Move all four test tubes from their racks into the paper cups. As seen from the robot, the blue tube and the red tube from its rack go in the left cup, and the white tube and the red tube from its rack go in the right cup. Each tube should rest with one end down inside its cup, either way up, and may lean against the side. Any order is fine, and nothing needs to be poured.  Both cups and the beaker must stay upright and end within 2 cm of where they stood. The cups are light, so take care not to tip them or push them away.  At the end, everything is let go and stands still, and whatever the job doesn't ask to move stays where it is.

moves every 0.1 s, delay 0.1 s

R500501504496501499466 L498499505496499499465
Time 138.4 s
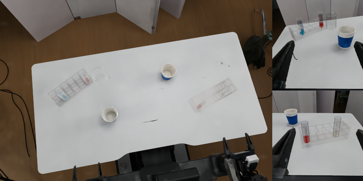C575 R609750265481496598598501519094 L449753235490498599599510510094

R499504509492501498466 L497499510492499498465
R499506518486502497479 L493498523485497496479
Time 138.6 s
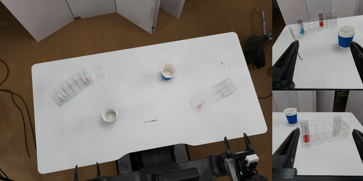C575 R609751265482499598598501518073 L449753236489500599599510511072

R499507524481503497500 L489497532481496495500
R500511534477504496500 L482504547478494493500
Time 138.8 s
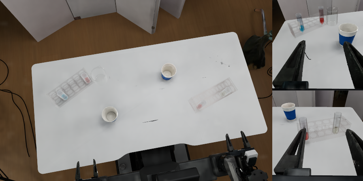C575 R609751269483508598598501517061 L447751241487510599599509512060

R501512540476505496500 L481508556477495493500
R503518548474505496500 L478519561477495493500
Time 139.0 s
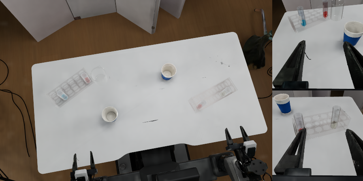C575 R609752275486522597599500514061 L444751250484523596599507515060

R506520553475506497500 L475523563479494493500
R511522558478507498500 L471524562481493493500
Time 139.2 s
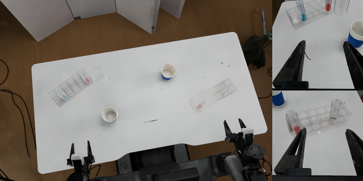C575 R609755285490538592599499511061 L440753261483536592598505517060

R513520560481507499500 L470518560482493494500
R514521555487507500500 L469512558486493494500
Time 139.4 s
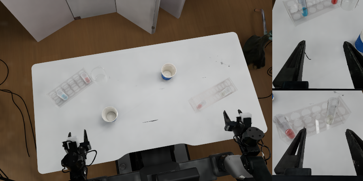C575 R612758296495550587600499506061 L434757273480549585598503520060

R514520550493506500500 L468509558489493495500
R509521534496503501500 L465509556491493496500
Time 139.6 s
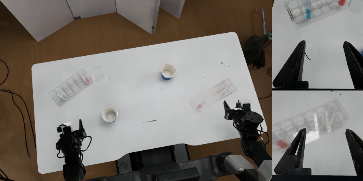C575 R614760307498555584600499502061 L428758284478556580597502525060

R505520521497502501500 L463510556492493496500
R502513509 L465511551495494497500
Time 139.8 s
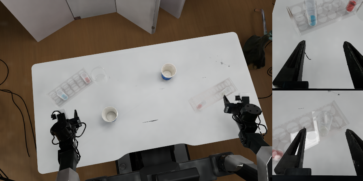C575 R616764313500557582600499500061 L421760295476561576596501529060

R501507502 L468513546498495498500
R500503500 L479516532499496499500
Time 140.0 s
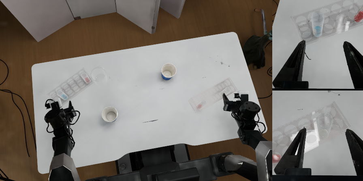C575 R616765315500557582600499500061 L415761305475563574595500532060

R501502499 L488517522
R500503499 L497511510
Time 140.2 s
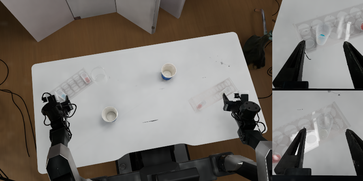C575 R616765315500557582600499500061 L411764311473564572594500534060

R501503499 L500503504
hold
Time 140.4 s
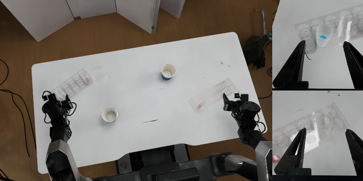C575 R616765315500557582600499500061 L410767312473565571594500535060

hold
hold
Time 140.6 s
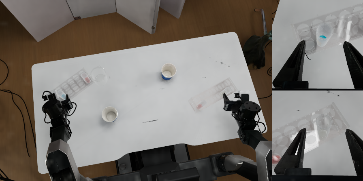C575 R616765315501557582600499500061 L410767312473565571594500535060

hold
hold
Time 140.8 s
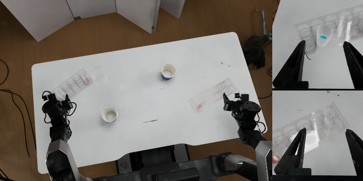C575 R616765315501557582600499500061 L410767312473564572594500535060

R500508506 L499507506
R500516513 L497515513
R500523517 L496520516
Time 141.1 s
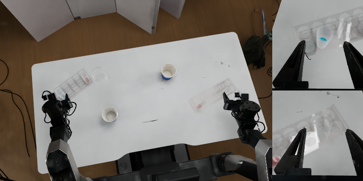C575 R616766317501556583600499499061 L409767314473563573594500535060

R501524517 L496523516
R501520515 L496518515
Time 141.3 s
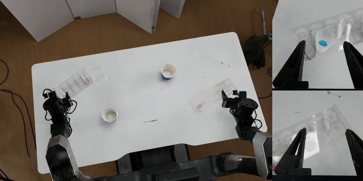C575 R616770321501556583600500499061 L409771317473564572594500535060

R500517513 L496515514
R499510507499499500460 L497509508499501500460
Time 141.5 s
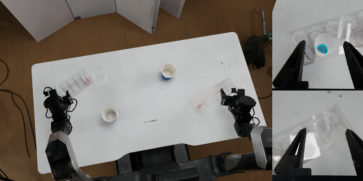C575 R617774324501556583600500499061 L408774320473564572594500535060

R499504503500499499460 L499504503499501500460
R500500501501500499472 L500501501500500500472
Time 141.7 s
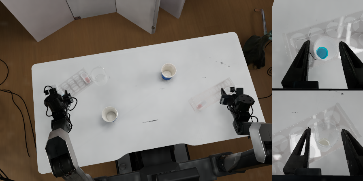C575 R616776325501557582600500499038 L407775321473564572594500535037

R500499500500500500490 L500501500500500500489
R499499500500499500490 L500501500500500500489
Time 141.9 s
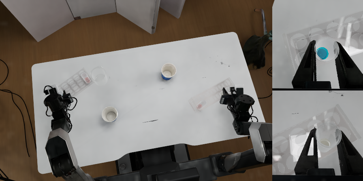C575 R616776325501557582600500499029 L407775321473564572594500535029

R499499500500499500490 L500501500500500500489
hold
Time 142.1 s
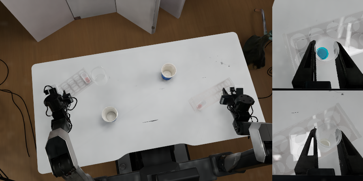C575 R616776325501557582600500500029 L407775321473564572594500535029

hold
R500490502 L500491502
R500480504 L499481504
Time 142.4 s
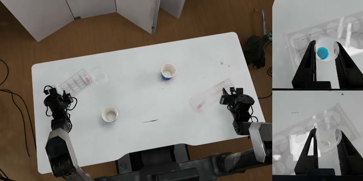C575 R616776325500558582600500500029 L407775321473564572594500535029

R500465503 L499467503
R500453502 L500455502
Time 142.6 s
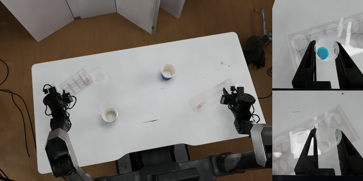C575 R616773325500560580600500500029 L407773321473566571594500535029

R497443504503500500490 L503445500502501501490
R495439506503499500490 L506441499
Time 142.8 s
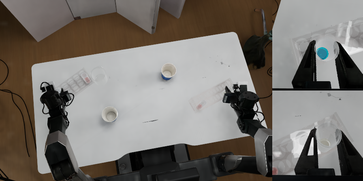C575 R616765325500560580600500500029 L407764321473565571594500535029

R476455522502493500490 L528454498501506500490
R459473537501489500490 L549470498500511500490
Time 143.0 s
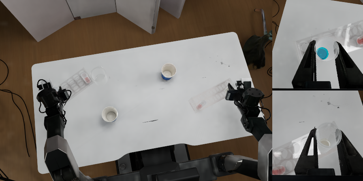C575 R614754327499559581600500502029 L409754321474565572594500534029

R446493543498486500490 L564488493498515499490
R442502541497486500490 L567496490497515499490
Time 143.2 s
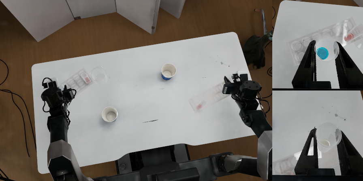C575 R606749334492558581599499510029 L420749321480565573597500526029

R439501537498487500490 L567500484497516499490
R437501533498487499490 L566500481497516500490
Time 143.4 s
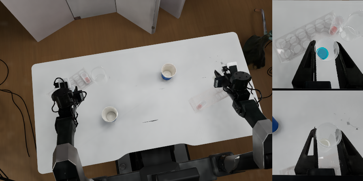C575 R595749342485560579598499519029 L432749319488566574599500516029

R434500529498487499490 L564500476497516500490
R433500526498487499490 L564499473497517500490
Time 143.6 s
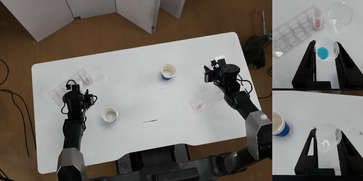C575 R583749348478561576596499528029 L445749315496568573600500505029

R432500521498487500490 L557500471497516500490
R430500518498488500490 L552500470498515500490
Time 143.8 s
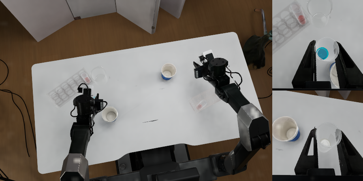C575 R571749352473563573593499536029 L457749310504569572600500494029

R433500513499489499490 L538500475498511500490
R436501509499489499490 L527500481498508500490
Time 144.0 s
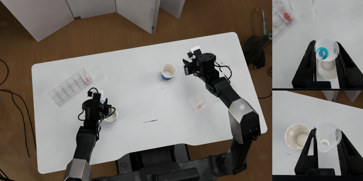C575 R558749356467564570590499543029 L466749305511570571599500485029

R452500505499492500490 L512500490499504500490
R465500504500495500490 L504501495
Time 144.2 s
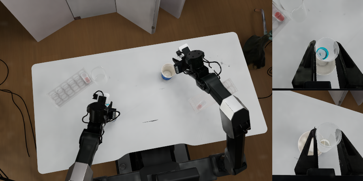C575 R547750357463565567587499549029 L470748302514571570598500481029

R482500502 L501501498
R493499500
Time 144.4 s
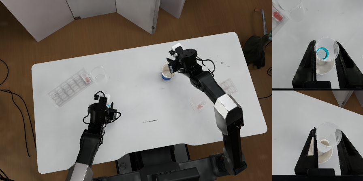C575 R542750358462566565586499551029 L471749302514571569598500480029

R498498499
R499498499
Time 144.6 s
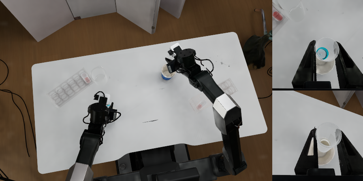C575 R541750358461565565586499552029 L471749302514571569598500480029

R499498499
R499498499
R499498499
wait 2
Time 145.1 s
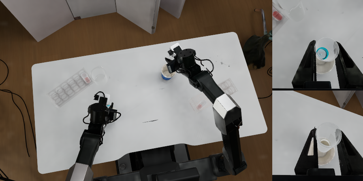C575 R541750358461565565585499552029 L471749302514571569598500480029

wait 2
R500509501 L500510498
R500519501 L500519497
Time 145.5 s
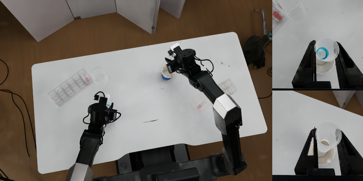C575 R540750358461565566585499552029 L471749301514571569598500480029

R502532500499500501490 L500531495
R502541500 L500537495
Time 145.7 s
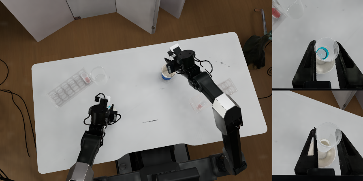C575 R540753358460564566585499552029 L471753301514571569598500480029

R503540499 L500539495
R503536500 L500536498
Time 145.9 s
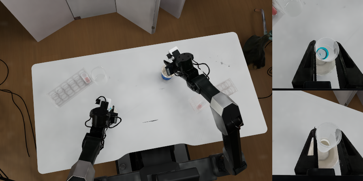C575 R540760358460563566585500552029 L471759300515570570598500479029

R503530501 L499530499
R503526501 L499525500
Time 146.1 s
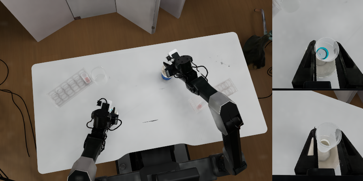C575 R540765358460563566585500552029 L471766299515570569598500479029

R502522501 L499521501
R502520501 L499519501
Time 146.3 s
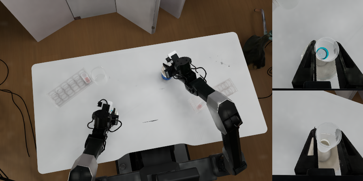C575 R540770358460563566585500552029 L471770299515570569598500479029

R502514501500500500519 L499513500500500501518
R502509500500500500519 L500506500500500501518
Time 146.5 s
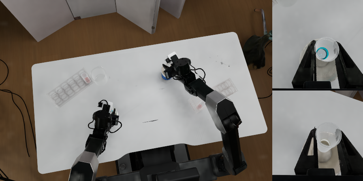C575 R540772358460563566585500552031 L471773299515571569598500479031

R502504501500500500513 L500502501500500500513
R502503501
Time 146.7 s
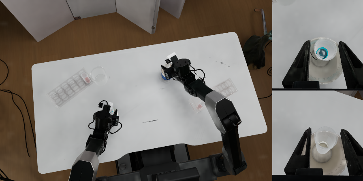C575 R540773358460563566585500552045 L471773299515571569598500479045

R502503501 L499501501
R502503501
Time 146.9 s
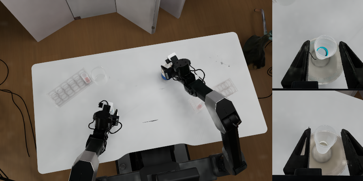C575 R540773358460563566585500552046 L471773299515571569598500479046

R502502501
R501502500
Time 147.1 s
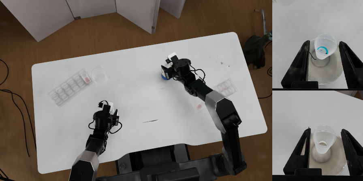C575 R540773358460563566585500552046 L471774299515571569598500479046

hold
hold
hold
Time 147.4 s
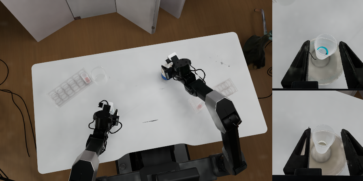C575 R541774358460563566586500552046 L471774299515571569598500479046

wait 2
R502492496 L499490495
R505484492 L498481490
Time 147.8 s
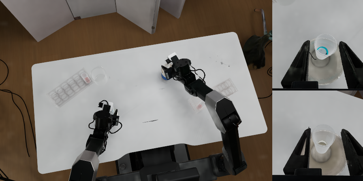C575 R541774358460563566586500552046 L471774299515571569598500479046

R511472485500500500514 L491468495503503499505
R515462480501501500514 L485458504506506497505
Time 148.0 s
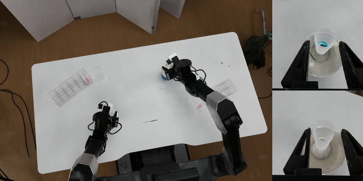C575 R542772356460565565585500552049 L471771297516572568597500478047

R526469470501502500507 L470471527508510495500
R535480462501502500500 L461485545510514494500
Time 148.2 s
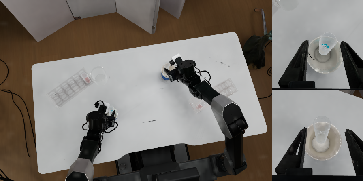C575 R545766352460564566586500552059 L468764298523568570595499470051

R543492455500503500500 L449499552508513495500
R544495454500504500500 L446504550507513495500
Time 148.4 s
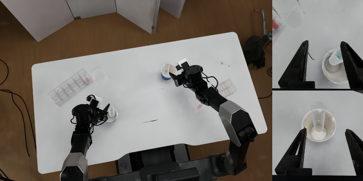C575 R552763344461564566586500550059 L461761307534562571591498458051

R543495451500504500500 L442501547508512495500
R541495451501504500500 L440501544508512496500
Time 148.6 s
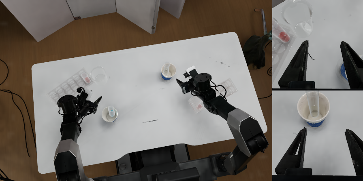C575 R560763335463565567588500548059 L452761317544556570585498448051

R541495450501504500500 L443502540508511496500
R539496450501503500500 L446504537508510496500
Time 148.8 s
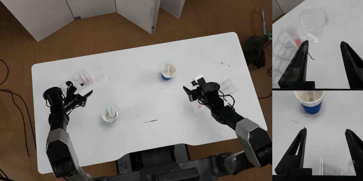C575 R568763325465565568589500546059 L441760325553551568580499439051

R538496449501503500500 L469510527504506498500
R537496448501504500500 L488515521501502499500
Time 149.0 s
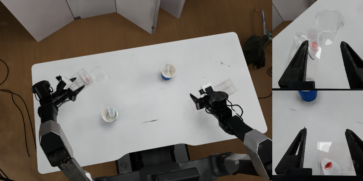C575 R576762316466565568590500544059 L432762331558546567575501434051

R533497452501504500500 L503510510
R529498456501503500500 L503501504
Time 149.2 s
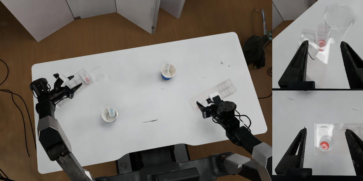C575 R582762306468565569591500542059 L430766334559546566575500434051

R516505478 L501497501
R505512497 L500496501
